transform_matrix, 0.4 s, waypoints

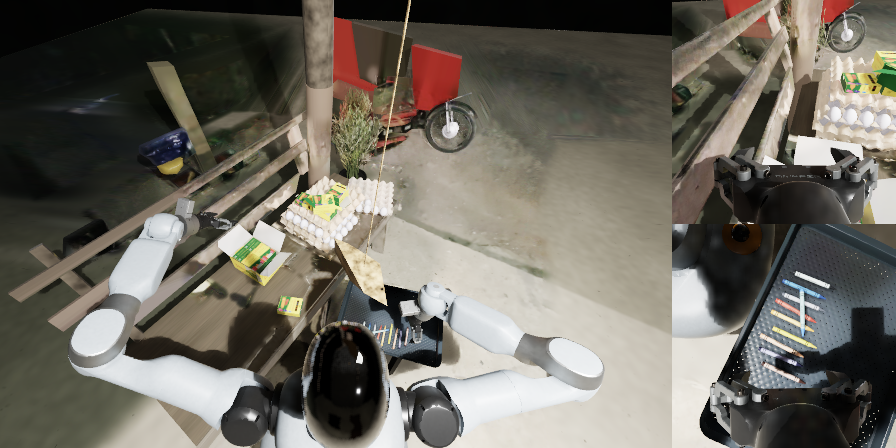R 329 -278 17, 4 8 -100, 99 16 5, 102. L 660 459 300, 75 -30 -60, -37 -93 0, 102. Camera -114 23 1113, 68 -1 -73, 1 -100 2
right matrix: -0.161 0.986 0.040 0.329 0.984 0.157 0.079 -0.278 0.072 0.052 -0.996 0.017; gripper: 0.102
left matrix: 0.553 -0.370 0.746 0.660 -0.220 -0.929 -0.297 0.459 0.803 0.000 -0.596 0.300; gripper: 0.102

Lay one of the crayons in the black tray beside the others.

right matrix: -0.155 0.988 0.025 0.330 0.987 0.154 0.049 -0.267 0.045 0.032 -0.998 0.014; gripper: 0.062
